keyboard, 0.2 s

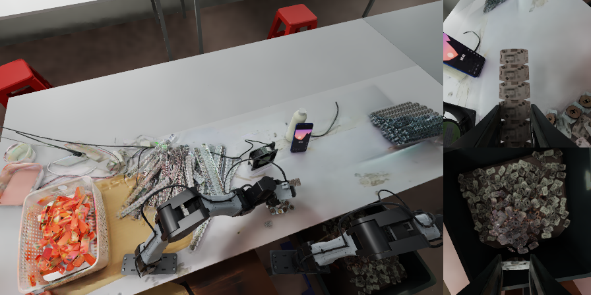R 624 931 167, 18 98 5, 11 3 -99, 29. L 237 879 358, 76 46 46, 26 44 -86, 30. Camera 974, -1 85 53, 100 1 0

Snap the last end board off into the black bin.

R> d14 f21 s12 x29 L> x30
